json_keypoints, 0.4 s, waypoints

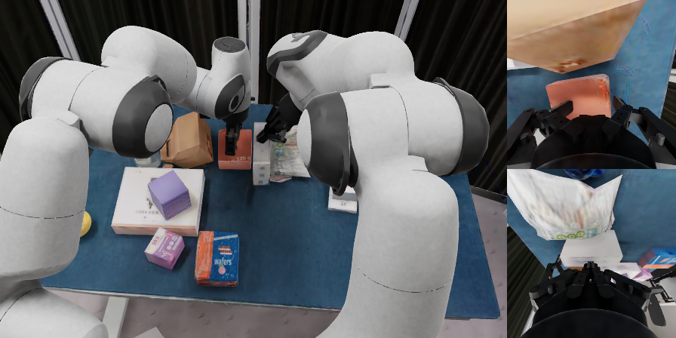R 587 -13 117, -9 58 -81, -99 -14 1, 1. L 633 68 29, -1 0 -100, 100 2 -1, 85. Camera -150 -105 1007, 58 9 -81, 15 -99 -1
{"right": {"points": [598.5, -82.4, 214.8, 597.9, -11.7, 117.3, 576.9, -14.7, 117.5]}, "left": {"points": [633.5, 68.5, 148.9, 685.0, 68.8, 28.5, 580.3, 67.1, 29.2]}}

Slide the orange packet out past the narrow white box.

{"right": {"points": [599.4, -82.6, 207.9, 599.1, -12.0, 110.3, 578.7, -14.9, 110.4]}, "left": {"points": [572.2, 62.7, 148.5, 624.2, 63.4, 28.4, 519.5, 61.0, 28.7]}}
